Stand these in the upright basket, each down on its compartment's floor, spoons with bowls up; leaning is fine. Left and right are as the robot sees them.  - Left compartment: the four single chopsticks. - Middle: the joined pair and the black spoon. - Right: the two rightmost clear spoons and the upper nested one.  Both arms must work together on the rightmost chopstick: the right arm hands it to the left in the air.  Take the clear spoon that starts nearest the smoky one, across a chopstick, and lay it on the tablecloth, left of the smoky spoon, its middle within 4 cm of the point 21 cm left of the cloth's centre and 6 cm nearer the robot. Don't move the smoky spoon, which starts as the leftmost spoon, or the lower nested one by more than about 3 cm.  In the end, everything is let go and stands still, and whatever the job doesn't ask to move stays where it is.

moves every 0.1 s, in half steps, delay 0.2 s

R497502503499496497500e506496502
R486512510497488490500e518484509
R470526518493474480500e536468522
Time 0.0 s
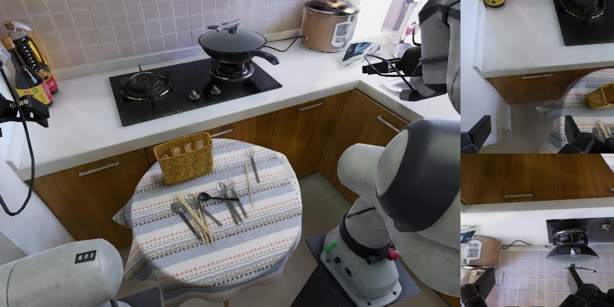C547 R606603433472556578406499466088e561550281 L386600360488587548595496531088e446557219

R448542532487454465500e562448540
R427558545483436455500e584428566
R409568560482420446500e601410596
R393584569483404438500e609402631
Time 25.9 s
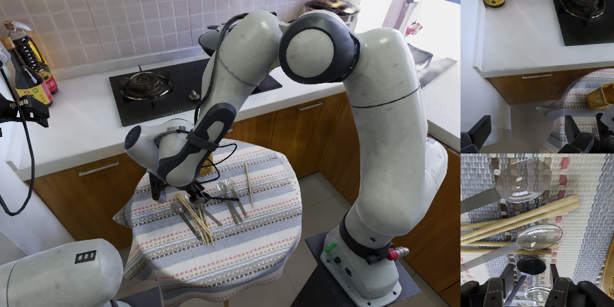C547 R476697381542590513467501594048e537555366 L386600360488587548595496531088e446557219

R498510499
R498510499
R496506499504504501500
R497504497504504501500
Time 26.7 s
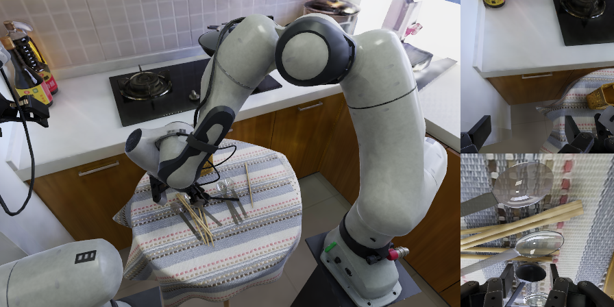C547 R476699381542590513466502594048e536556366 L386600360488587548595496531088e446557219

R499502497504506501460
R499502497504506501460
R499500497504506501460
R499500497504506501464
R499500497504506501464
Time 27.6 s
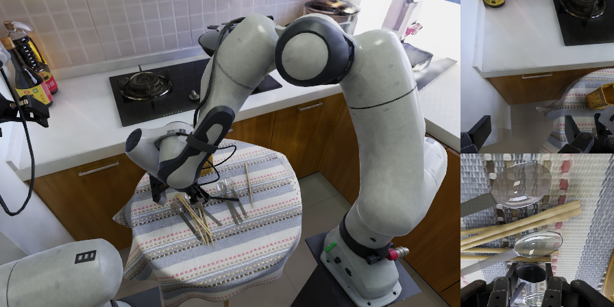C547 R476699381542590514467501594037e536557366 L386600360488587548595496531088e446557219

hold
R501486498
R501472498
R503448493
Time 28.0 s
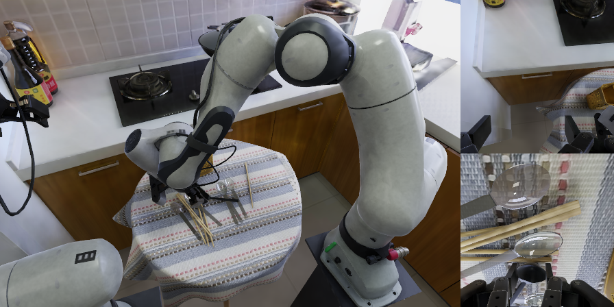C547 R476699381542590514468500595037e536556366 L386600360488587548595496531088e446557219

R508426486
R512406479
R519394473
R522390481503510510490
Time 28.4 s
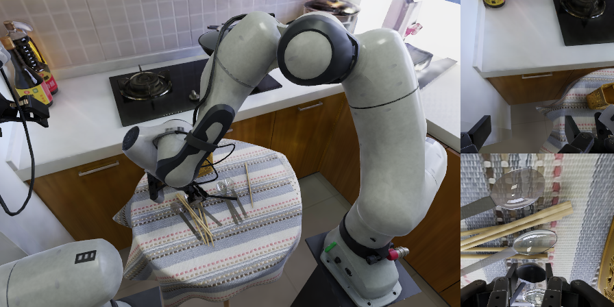C547 R474695381541590515468498595037e537555365 L386600360488587548595496531088e446557219

R524392492507518520490
R528402504512526530490
R528412511514532535490
R529420513516534536490
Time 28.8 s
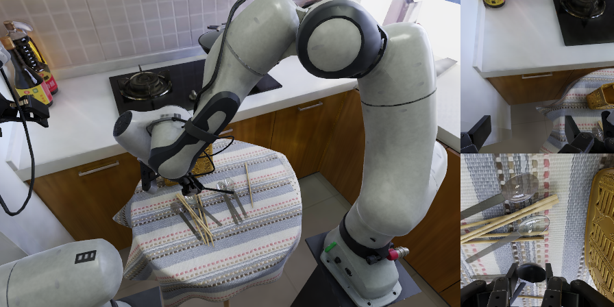C547 R471682381536592517473493596037e542547360 L386600360488587548595496531088e446557219

R529424513516534536490
R525426512518534537490
R525428514518534537490
R525428514518534539490
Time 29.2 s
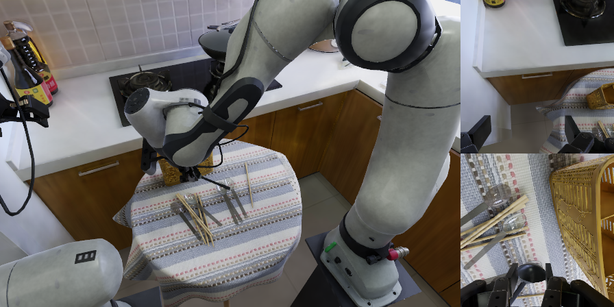C547 R470670385521595522490479597037e553538352 L386600360488587548595496531088e446557219

R524428515518534539490
R525428520518536539490
R526428523520536537490
R525428524520536537490
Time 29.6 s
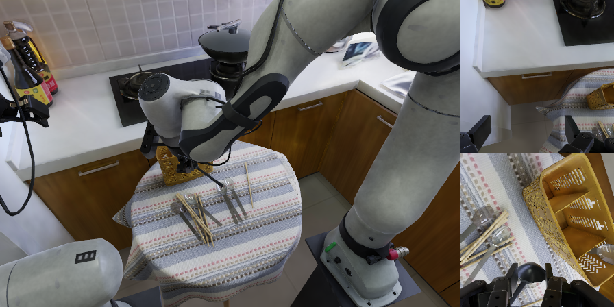C547 R468660388506595530511470595037e562533344 L386600360488587548595496531088e446557219

R524430528523534536490
R522430532525532537490
R523430534525532537490
R523430534525532537490
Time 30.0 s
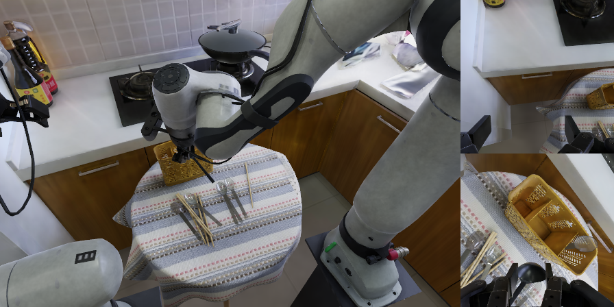C547 R466650392493592539534466588037e570530336 L386600360488587548595496531088e446557219

R523430534525534537490
R521430534525534537490
R520432531523534536490
R517434534523532536490
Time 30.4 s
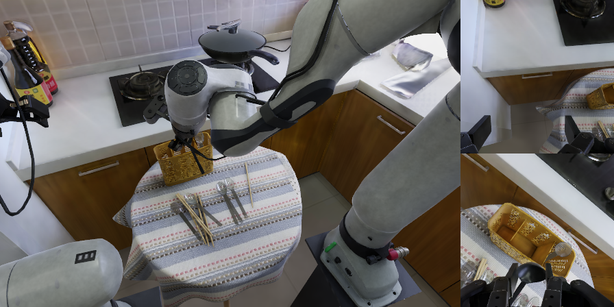C547 R465640397483584551554465576037e575528330 L386600360488587548595496531088e446557219

R516436538525532535490
R512444547525532535490
R508454552523532534490
R510468542516524525490
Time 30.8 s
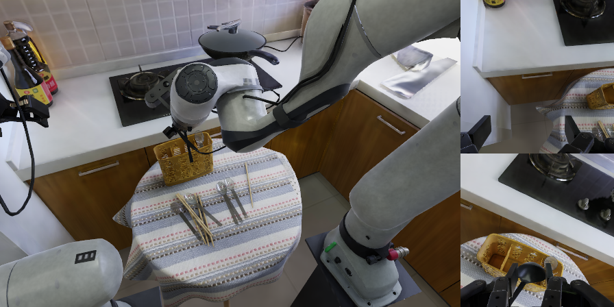C547 R463632401477576561570469564037e577528325 L386600360488587548595496531088e446557219

R503482542513516518490
R497490542510512512490
R493498540507510509490
R492506538505508508490
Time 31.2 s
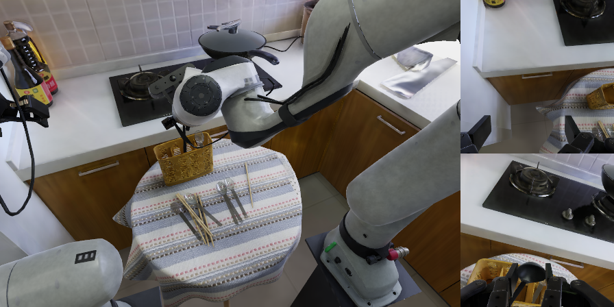C547 R463626408475565572582475551037e576529323 L386600360488587548595496531088e446557219

R492510533502508505490
R495510526501506503490
R495508524502506501490
R495506524504506501490
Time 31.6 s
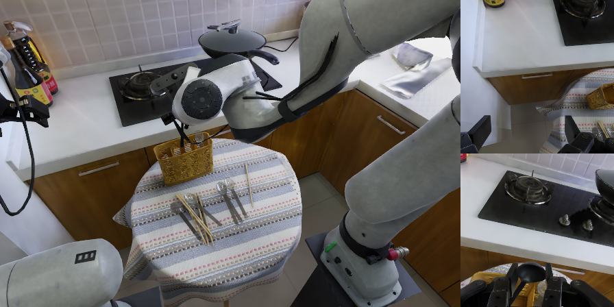C547 R462626412474562574585478548037e575529325 L386600360488587548595496531088e446557219

R496508526504506501490
R496508526503506503490
R498508523
R500506517
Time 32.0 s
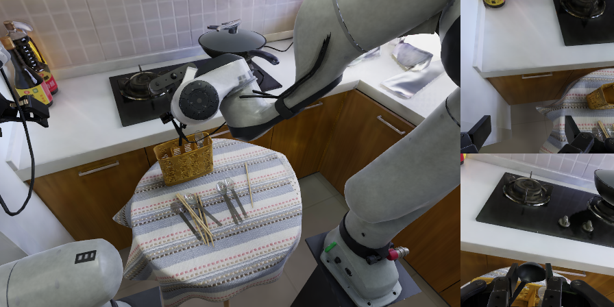C547 R461627414475561575586479546037e573529328 L386600360488587548595496531088e446557219

R501504513
R503502510
R505500510
R505500510
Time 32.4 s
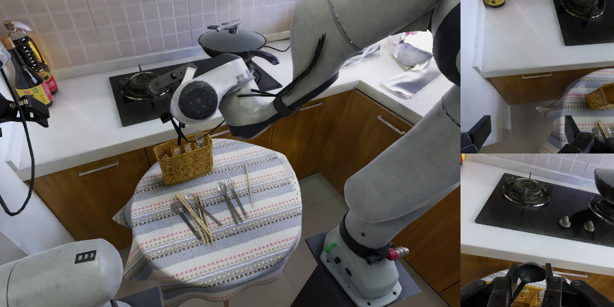C547 R460628415474561575587481546037e572529330 L386600360488587548595496531088e446557219

R505500510
R507502511
R507502509
R507502509
R507502509
R507502509
R507502509
R505502508
R502502505
hold
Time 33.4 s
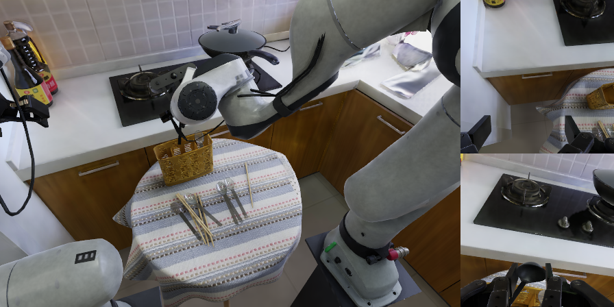C547 R460628416475561575587480545037e572529330 L386600360488587548595496531088e446557219

hold
hold
R501526503
R501552503
R501582503494500498490
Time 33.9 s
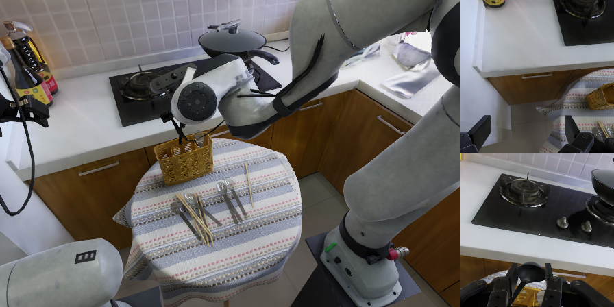C547 R461628416476560576587479544037e572529331 L386600360488587548595496531088e446557219

R499602502489500496490
R499590504488500493490
R495590507487500495490
R491588507485500494490
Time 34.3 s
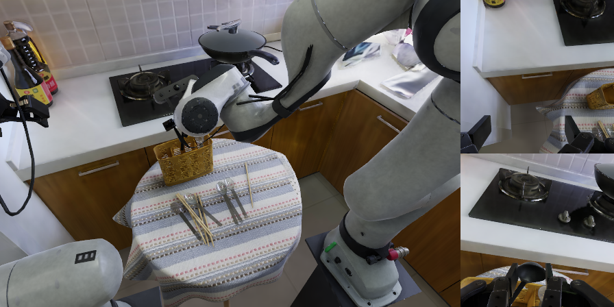C547 R461638417476561575587479545037e569530338 L386600360488587548595496531088e446557219

R491580507487500495490
R493578506487500495490
R493572506489500496490
R496564505491500496490
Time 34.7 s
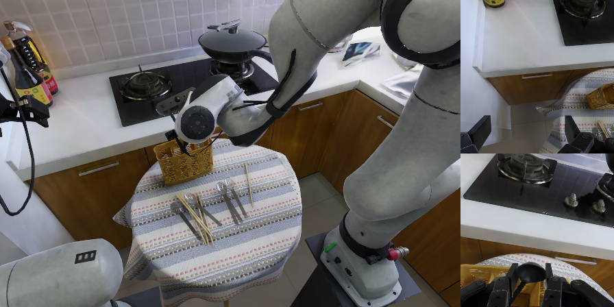C547 R461650417478566572587480546037e565533349 L386600360488587548595496531088e446557219

R497554503491498495490
R496544499495498496490
R498536495
R498528493
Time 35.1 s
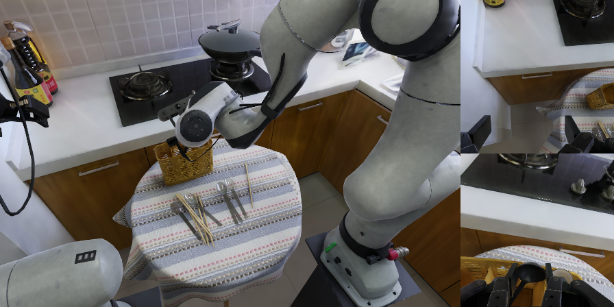C547 R460659419479570568586481546037e562536357 L386600360488587548595496531088e446557219

R499520491
R499518491
R499518491
R499522491
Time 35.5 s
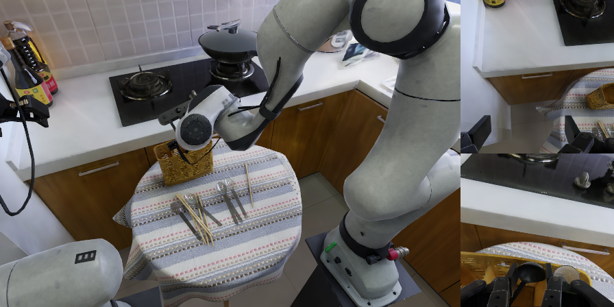C547 R460663418479571568586481547037e561538361 L386600360488587548595496531088e446557219

R502522490
R501518492
R500514494
R502508494
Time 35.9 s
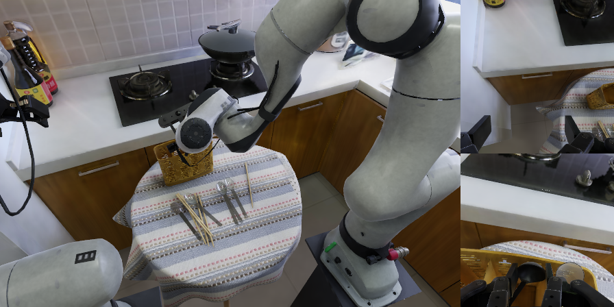C547 R460665418479570568586481547037e560538362 L386600360488587548595496531088e446557219

R502506494
R502506494501500498514
R502506494501500498510
R502506494501500498510
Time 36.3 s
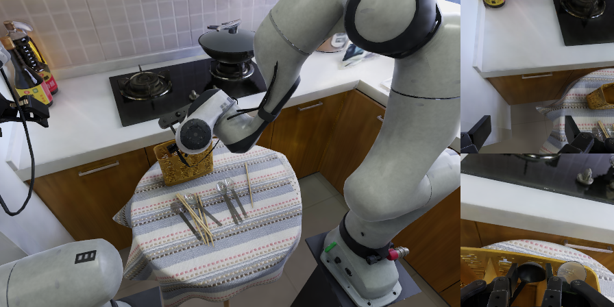C547 R459665418479571568586481547037e560539362 L386600360488587548595496531088e446557219

R502506494
R503506493
R502506494
R504504495
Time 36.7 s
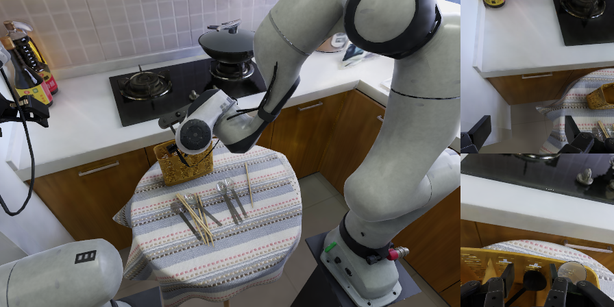C547 R459666418479571568586481547047e559539362 L386600360488587548595496531088e446557219

R503502497
R505502498
R503502497
R503502497
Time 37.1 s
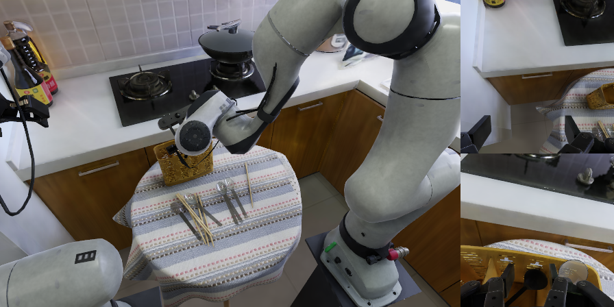C547 R459666417479570568586480547047e559539362 L386600360488587548595496531088e446557219

R503502497
R503502497
R503502497
R503502497
R503502497
R504502500
R504500500
R504500500
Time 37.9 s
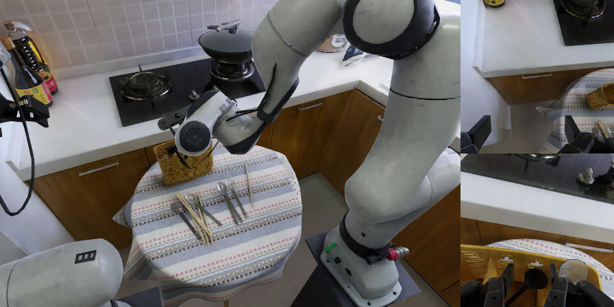C547 R459666417479570568586480547047e559539362 L386600360488587548595496531088e446557219

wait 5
R506480489
R509460482
R514428469
R519398456
R541398443497498497500
R563410434493498497500
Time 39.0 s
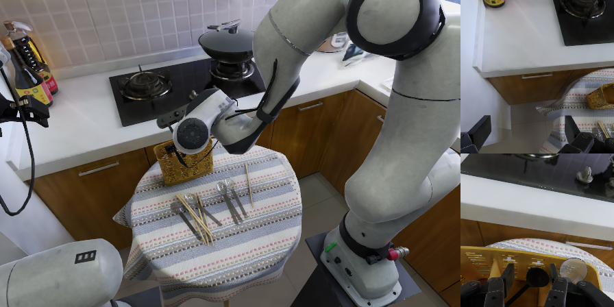C547 R459663415480572567587482546047e560537358 L386600360488587548595496531088e446557219

R572434439493500495500
R587466445489502496500
R591492445484502496500
R590508448480502497500
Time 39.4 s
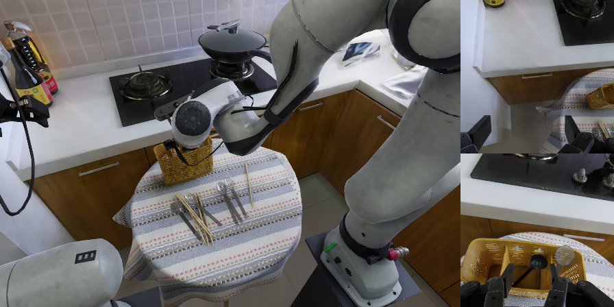C547 R462653407480575563587484546047e566531345 L386600360488587548595496531088e446557219

R586528464477504498500
R581542479475504499500
R571552486473504498500
R560564495472504500500
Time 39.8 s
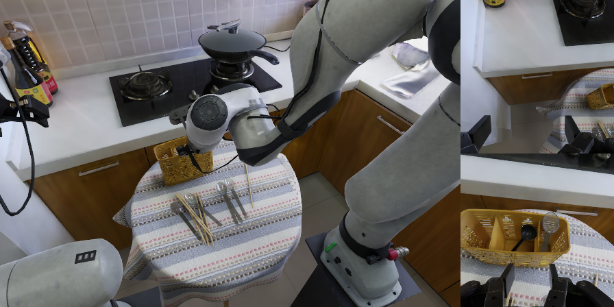C547 R475655398484583554589489544047e572529332 L386600360488587548595496531088e446557219

R551572502472504500500
R542578503470504499500
R536588507468504501500
R532594512465504502500
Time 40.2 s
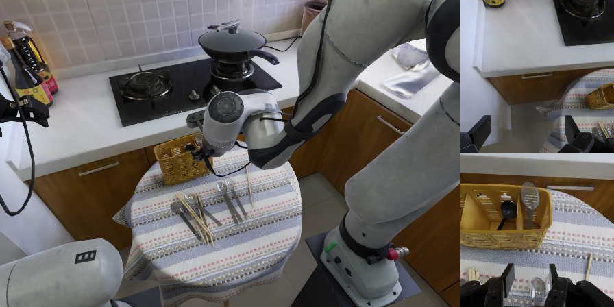C547 R485664397487589544591493541047e572529334 L386600360488587548595496531088e446557219

R529592515467504503500
R517568511475500503500
R508556512480500503500
R501542513483498504500
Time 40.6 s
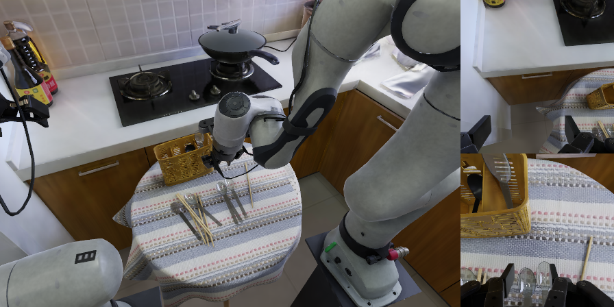C547 R492677399490595530593498537047e569531346 L386600360488587548595496531088e446557219

R499536515486498503500
R498532516486498503500
R496528516488498504500
R492518514492498505500
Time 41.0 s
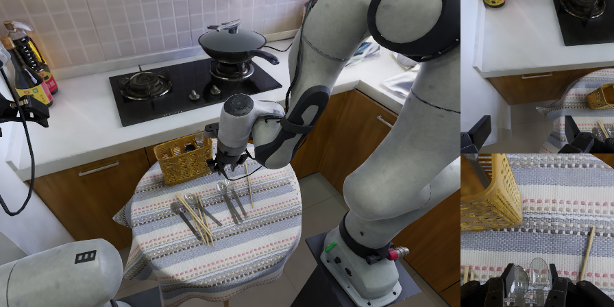C547 R495685399491597523593500535047e568533354 L386600360488587548595496531088e446557219

R491516512492498505500
R491514512492498505500
R493514512492496505500
R495514513492496505500
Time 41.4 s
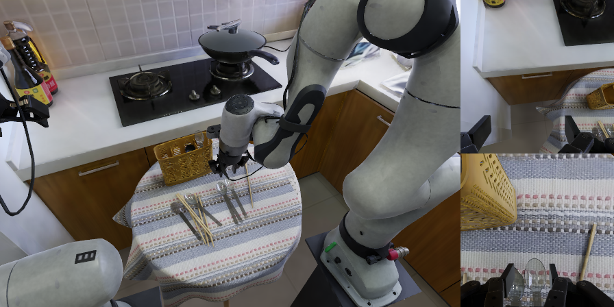C547 R496688400492598519594501534047e567535359 L386600360488587548595496531088e446557219

R495516513492498505500
R491510512494498504500
R488506510496498505500
R486502510498496506500
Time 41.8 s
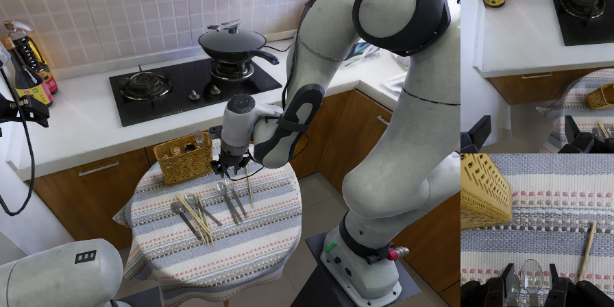C547 R497691400492598516594502534047e567536361 L386600360488587548595496531088e446557219

R488498510498496506500
R488498510498496506500
R488498508499496504500
R488498508499496504500
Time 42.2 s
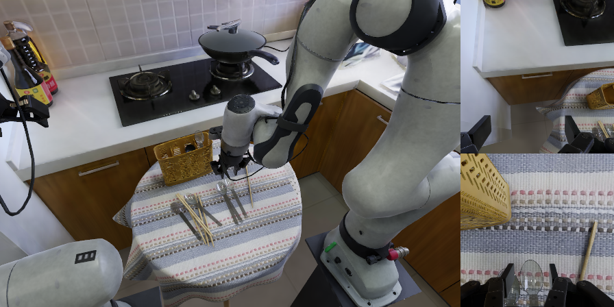C547 R497691400492598515594503533047e567537363 L386600360488587548595496531088e446557219

R488498508499496504500
R488498508499496504500
R488498508499496504500
R488498508
R493500506
R497500503
hold
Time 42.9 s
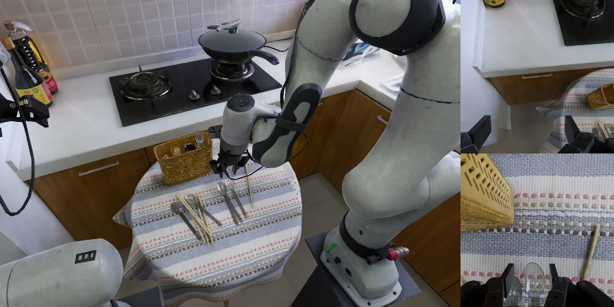C547 R496691401491598515594504535047e567537363 L386600360488587548595496531088e446557219

hold
hold
hold
R501508498499500502494
R501516496499498502494
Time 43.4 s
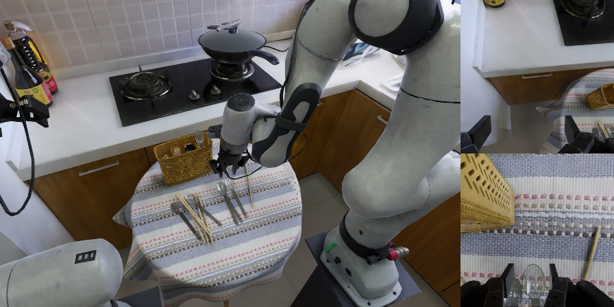C547 R496691401490598515594504535047e567537364 L386600360488587548595496531088e446557219

R503526497500498500494
R503532499
R499534497
R494534498
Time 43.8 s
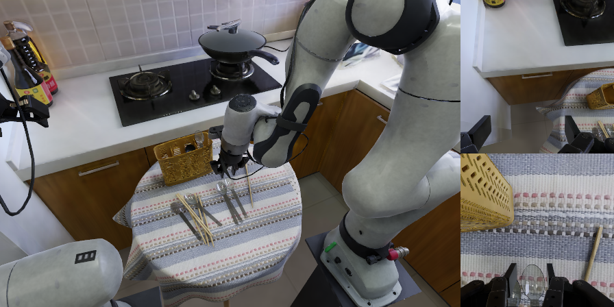C547 R496693401489598514593505536040e566538365 L386600360488587548595496531088e446557219

R494530498
R496526499
R499520497
R503514499
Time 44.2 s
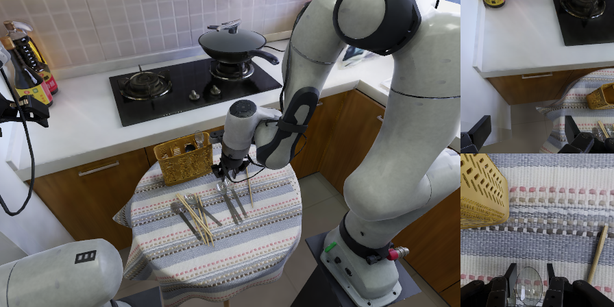C547 R497698401490599513593505536040e564541369 L386600360488587548595496531088e446557219

R505506498
R509502499
R508498501
R509498499
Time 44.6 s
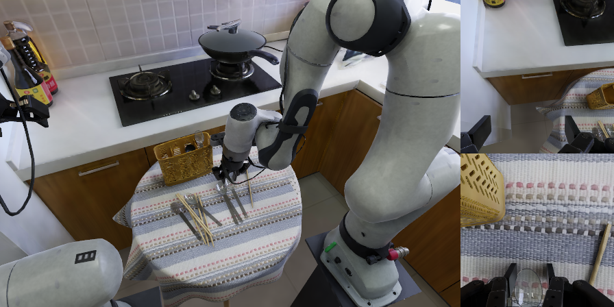C547 R497700401490599513593505536040e562542370 L386600360488587548595496531088e446557219

R508498496
R507498494
R507498488
R509498482
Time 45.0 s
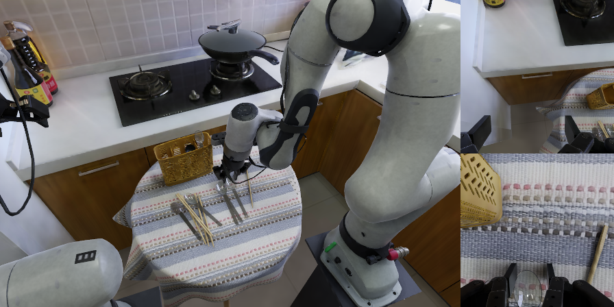C547 R498700402490599513593505536040e563542370 L386600360488587548595496531088e446557219

R508498478
R511498476
R513496477
R515496476
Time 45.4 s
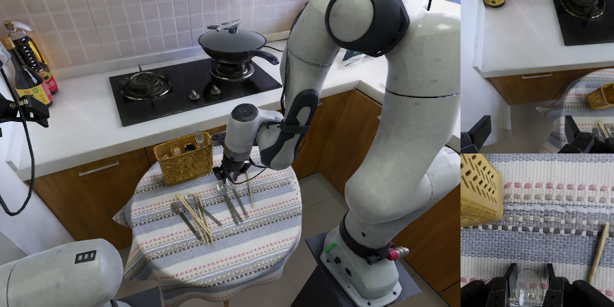C547 R498700401489599513593505537040e562542370 L386600360488587548595496531088e446557219

R515496476
R515496476
R515496476
R515496476
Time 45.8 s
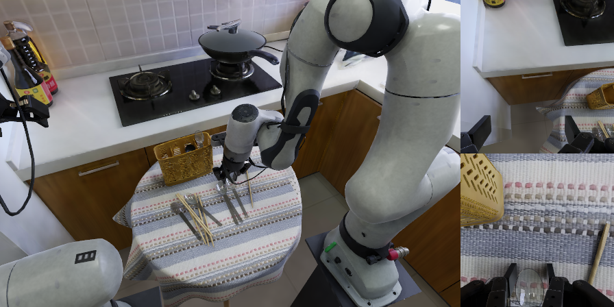C547 R498700401489598514593505537040e562542370 L386600360488587548595496531088e446557219

R514496480
R514496486
R510496495
R507496503
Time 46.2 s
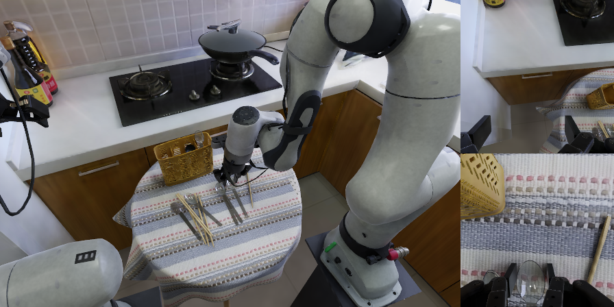C547 R498700398489598514593505537040e562542369 L386600360488587548595496531088e446557219

R504496506
R504496506
R504496506
R504496506
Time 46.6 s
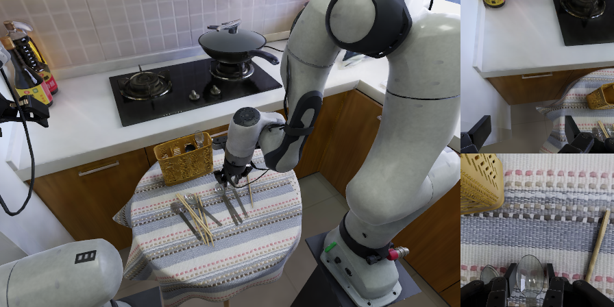C547 R499700397489598514593505536040e562541368 L386600360488587548595496531088e446557219

R504496506
R504496506
R504496508
R502496507
R500496506
R498496506
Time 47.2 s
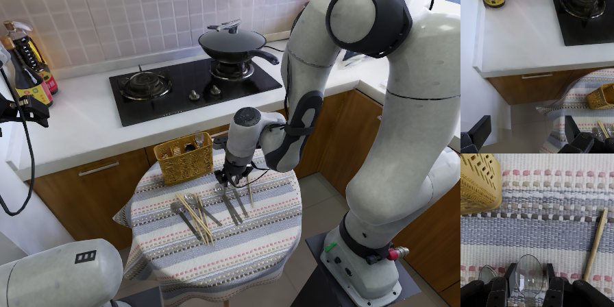C547 R500700397490598514593505536040e562541368 L386600360488587548595496531088e446557219

R498496506
R498496506
R498496506
R499496504
R499498504
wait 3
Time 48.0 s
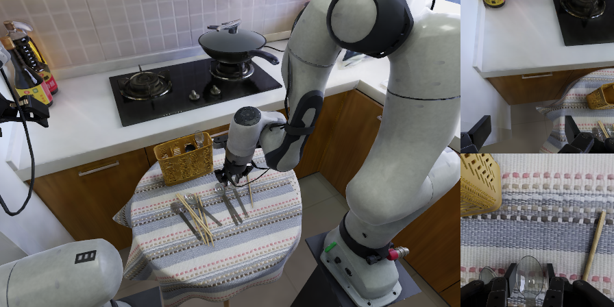C547 R500700398489598514593505536040e562541368 L386600360488587548595496531088e446557219

R500502500500500500460
R500502500500500500460
R500500500500500500462
R499500502500500500467
R499500502500500500467
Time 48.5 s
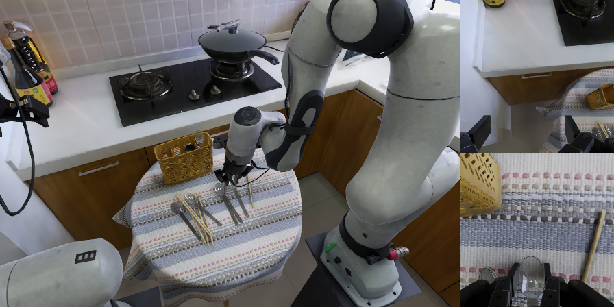C547 R500700398489598514593505535033e562541368 L386600360488587548595496531088e446557219

R499500502500500500467
R499500502
R499500502
R499500502
R499500502
R500486500
R500472500
R504448489504502501490
R515428478506500500490
R510408485522502500490
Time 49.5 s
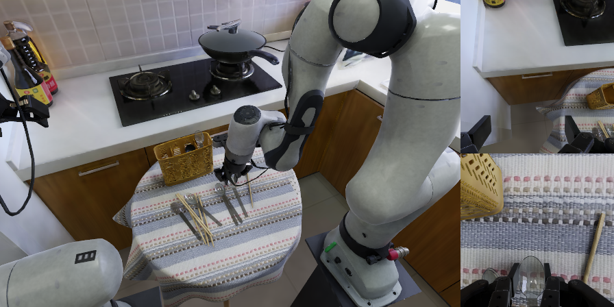C547 R499699398489598515594505535033e562540367 L386600360488587548595496531088e446557219

R501392498537504499490
R489382511549508501490
R475378516552510503490
R470378518554510505490
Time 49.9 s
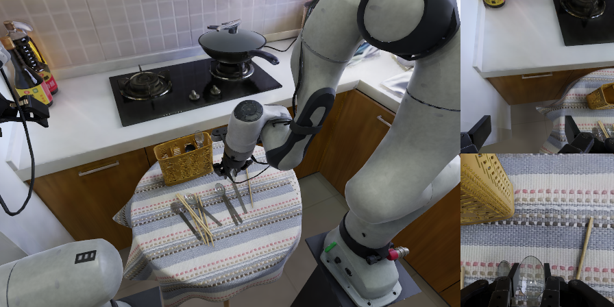C547 R498686398488596525594503534033e568534354 L386600360488587548595496531088e446557219

R468380518554510505490
R468384518554510505490
R468386518552510505490
R465388519552508505490
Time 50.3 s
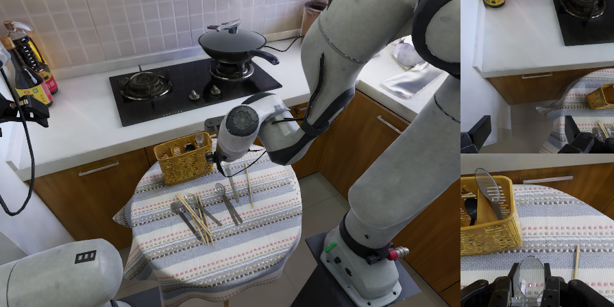C547 R493668401489585551596496528033e573529337 L386600360488587548595496531088e446557219

R461388519551508506490
R454386521551506506490
R448388519551506506490
R446388518551506506490
